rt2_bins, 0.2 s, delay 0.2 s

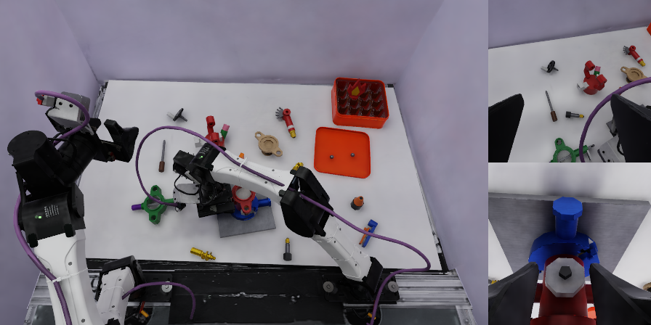R 232 58 67, 1 -2 -100, 98 22 0, 50. L 260 286 400, 95 -29 -13, -28 -96 8, 87. Camera -166 15 965, 51 0 -86, 0 -100 0

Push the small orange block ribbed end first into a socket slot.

0 129 135 132 134 126 120 107 128 128 128 128 128 128 0
